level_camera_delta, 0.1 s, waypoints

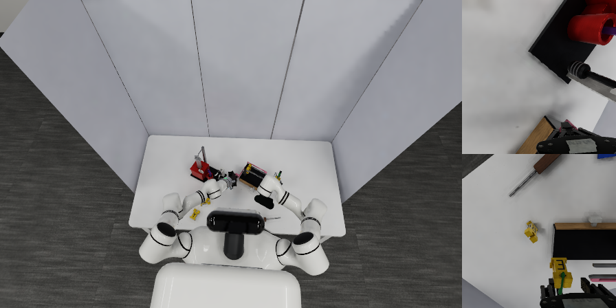R 230 1289 549, 26 85 45, -87 0 50, 50. L 26 1398 619, 33 77 55, -25 -49 84, 0. Camera 1458, 0 88 48, 100 0 0

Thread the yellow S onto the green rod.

R450500540483414503501 L500500501499500500500
